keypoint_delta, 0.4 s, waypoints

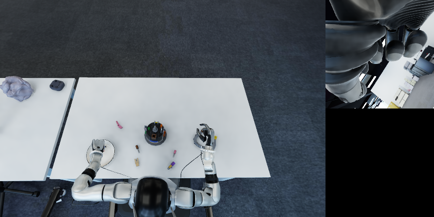R 218 846 341, -80 -19 57, 57 -54 62, 21, tips -41 77 128, -38 111 128, -32 75 77, -47 78 73, -57 81 60. L -386 1051 277, -23 97 1, 6 0 100, 62, tips 8 61 135, 6 138 131, 14 81 76, 29 84 75, 42 84 66. Camera 1121, 2 88 48, 100 -2 0

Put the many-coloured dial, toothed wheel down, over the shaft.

R500501499498503499504498504t500500500i500500500 L499503499493500503494498493i500500500l500500500
